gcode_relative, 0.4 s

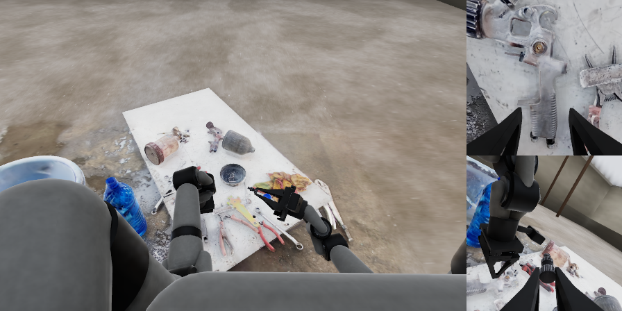R 462 -20 216, 34 93 15, 79 -37 49, 13. L 484 171 73, 20 4 -98, 22 -98 0, 43. Base. Camera 64 58 767, 71 0 -71, 1 -100 1

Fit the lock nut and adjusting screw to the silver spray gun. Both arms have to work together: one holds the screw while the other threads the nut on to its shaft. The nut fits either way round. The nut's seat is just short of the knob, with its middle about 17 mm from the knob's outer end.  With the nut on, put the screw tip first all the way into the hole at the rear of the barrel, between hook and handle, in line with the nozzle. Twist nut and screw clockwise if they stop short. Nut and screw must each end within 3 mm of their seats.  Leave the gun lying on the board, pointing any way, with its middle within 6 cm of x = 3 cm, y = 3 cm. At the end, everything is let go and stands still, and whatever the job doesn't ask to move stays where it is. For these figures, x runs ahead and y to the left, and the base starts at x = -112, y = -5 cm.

T1 G91 G1 X0.0 Y0.0 Z0.0 A0.0 B0.0 C0.0 S0.0
T2 G91 G1 X0.0 Y0.0 Z0.0 A0.0 B0.0 C0.0 S44.6
M100 (base) 8.1 0.0 0.0
